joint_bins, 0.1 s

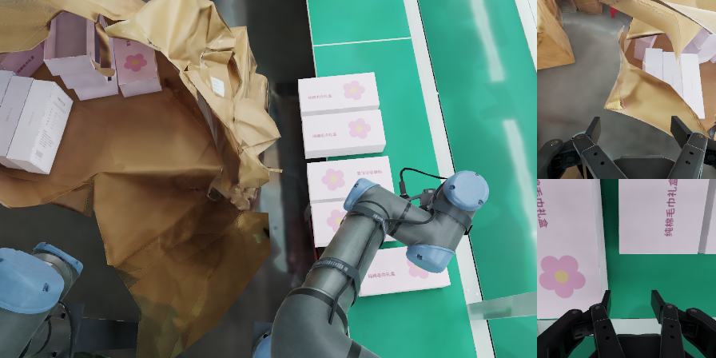R joints -117 -95 -123 -52 90 -127, 342 -626 80, 0 0 -100, 98 17 0, 53. L joints -24 -66 -102 -88 65 61, 372 540 426, 48 3 -87, 3 -100 -2, 87. Camera 55 -333 1228, 31 9 -95, 10 -99 -6

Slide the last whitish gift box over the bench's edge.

115 127 129 128 128 115 154 128 128 128 128 128 128 254
